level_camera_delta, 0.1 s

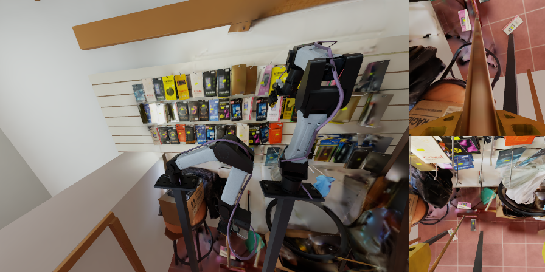R 408 101 635, 6 87 49, 99 1 -14, 82. L 71 665 378, 7 97 22, -42 23 -88, 22. Camera 672, -3 36 93, 100 7 0

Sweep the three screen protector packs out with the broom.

R500500500500500500501 L479513455484498510478
